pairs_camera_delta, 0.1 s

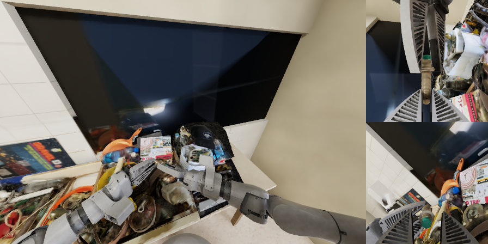R -83 193 461, -90 -14 42, 36 30 88, 47. L -137 185 477, 58 -33 74, 2 92 40, 13. Base. Camera 711, 0 -86 -50

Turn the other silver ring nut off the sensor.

R: position x=+0 y=-1 z=-1 rotation rx=-13.1 ry=-2.3 rz=+6.2 grip=-27 | L: position x=+0 y=+0 z=+0 rotation rx=-0.1 ry=+0.0 rz=+0.0 grip=-13 | base forward=+0 left=+0 turn_left=+0.0
